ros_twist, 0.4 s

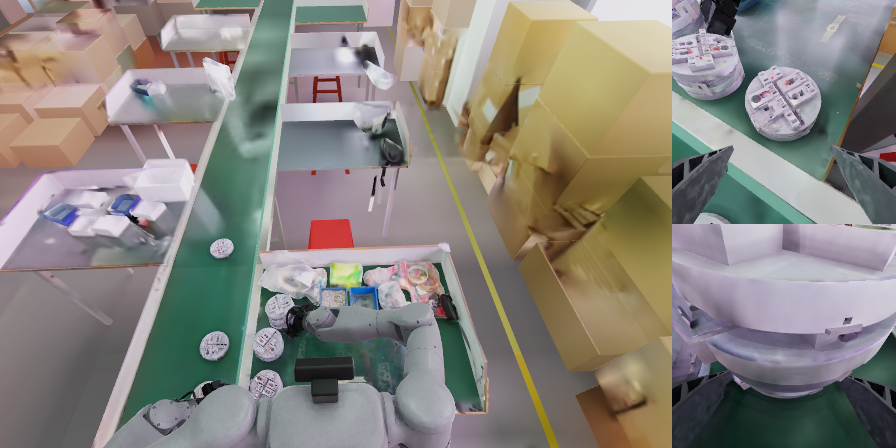R 418 148 16, 39 58 -71, 82 -57 -1, 83. L 130 298 74, 36 -58 -73, -85 -52 -1, 83. Camera -113 -18 1223, 64 -2 -76, -4 -100 -1

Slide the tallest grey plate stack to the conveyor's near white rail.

right_twist: {linear: {x: 0.023, y: 0.025, z: 0.000}, angular: {x: -0.01, y: -0.01, z: 0.22}}
right_gripper: {position: 0.082}
left_twist: {linear: {x: 0.000, y: 0.000, z: 0.000}, angular: {x: 0.00, y: 0.00, z: 0.00}}
left_gripper: {position: 0.083}
